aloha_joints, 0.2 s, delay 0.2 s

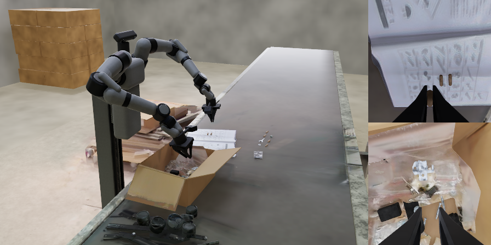R joints -46 75 -62 -118 23 29 -32, 412 -228 125, 27 32 -91, 93 -33 16, 19. L joints -64 70 -81 -112 5 35 -46, 386 282 123, 10 1 -99, -99 -8 -10, 6. Camera 903 -1660 839, -32 89 -34, 94 34 0
[-1.121, 1.225, -1.422, -1.947, 0.085, 0.606, -0.809, 0.07, -0.796, 1.317, -1.083, -2.055, 0.393, 0.502, -0.557, 0.22]

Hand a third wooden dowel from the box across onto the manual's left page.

[-1.059, 1.074, -1.445, -1.779, -0.008, 0.742, -0.876, 0.00, -0.828, 1.183, -1.088, -1.969, 0.338, 0.750, -0.607, 0.23]
